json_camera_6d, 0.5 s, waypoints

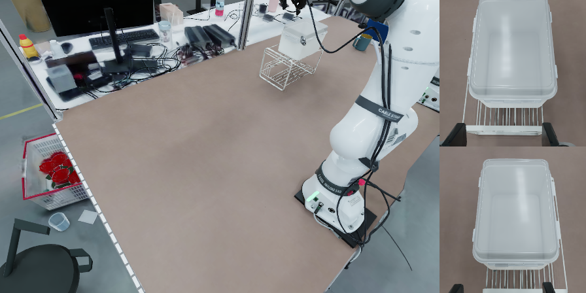R 579 -747 1172, -48 79 38, -67 -61 43, 70. L 311 -592 1023, 32 32 89, 66 60 -45, 70. Camera 750, 8 -65 -75
{"right": {"position": [0.579, -0.747, 1.172], "rotation": [-0.571, 0.053, -0.819, -0.668, -0.611, 0.425], "gripper": 0.070}, "left": {"position": [0.311, -0.592, 1.023], "rotation": [0.680, -0.733, 0.020, 0.660, 0.600, -0.452], "gripper": 0.070}}

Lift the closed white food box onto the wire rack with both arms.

{"right": {"position": [0.579, -0.750, 1.185], "rotation": [-0.600, 0.059, -0.798, -0.660, -0.601, 0.452], "gripper": 0.070}, "left": {"position": [0.311, -0.591, 1.019], "rotation": [0.686, -0.727, 0.019, 0.652, 0.604, -0.458], "gripper": 0.069}}
